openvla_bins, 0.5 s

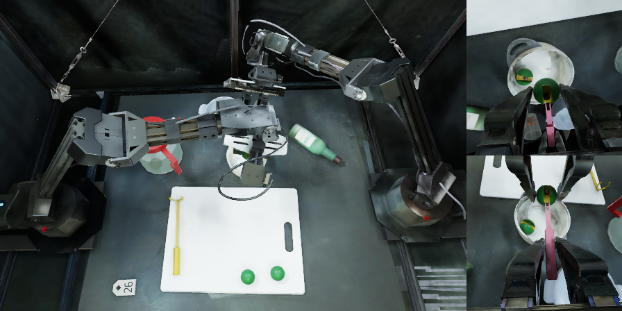R 48 -96 818, -15 97 20, -98 -12 -15, 13. L 41 -7 792, -14 33 94, -98 -17 -9, 35. Camera 811, -1 -44 -90

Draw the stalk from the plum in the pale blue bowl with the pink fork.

127 129 128 128 128 128 0 128 128 128 128 128 128 125
